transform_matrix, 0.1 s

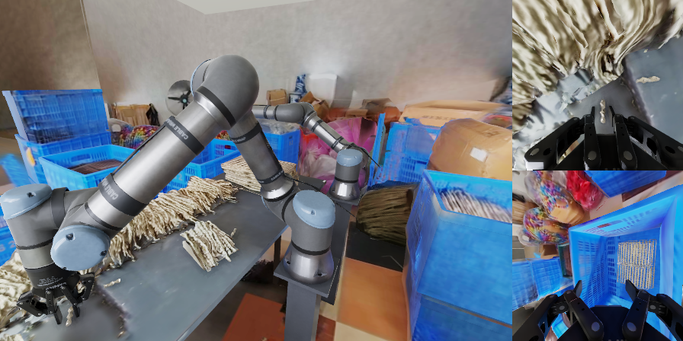R 963 -564 231, 59 -2 -80, -80 3 -59, 87. L 441 761 13, 0 0 -100, -50 -86 0, 31. Camera -142 892 524, 47 -82 -33, -87 -50 1
right matrix: -0.042 -0.804 0.593 0.963 -0.999 0.034 -0.025 -0.564 0.000 -0.594 -0.805 0.231; gripper: 0.087
left matrix: 0.865 -0.502 -0.004 0.441 -0.502 -0.865 0.000 0.761 -0.003 0.002 -1.000 0.013; gripper: 0.031

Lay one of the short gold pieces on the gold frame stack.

right matrix: -0.062 -0.815 0.576 0.951 -0.998 0.050 -0.036 -0.579 0.000 -0.577 -0.817 0.256; gripper: 0.088
left matrix: 0.865 -0.502 -0.005 0.441 -0.502 -0.865 -0.001 0.761 -0.004 0.003 -1.000 0.012; gripper: 0.000
